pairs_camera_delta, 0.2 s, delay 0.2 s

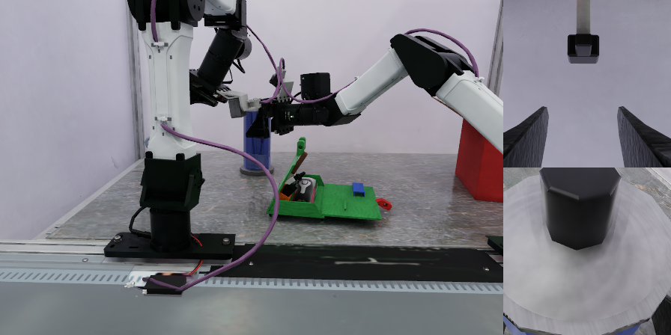R 19 -106 1057, -82 -4 57, 57 -22 79, 86. L -165 -138 850, -49 80 36, -25 26 -93, 43. Camera 300, 0 -96 -26

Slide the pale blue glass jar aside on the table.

R: position x=-8 y=+3 z=-3 rotation rx=-0.1 ry=-1.0 rz=+0.0 grip=-40 | L: position x=+0 y=+0 z=+0 grip=+1
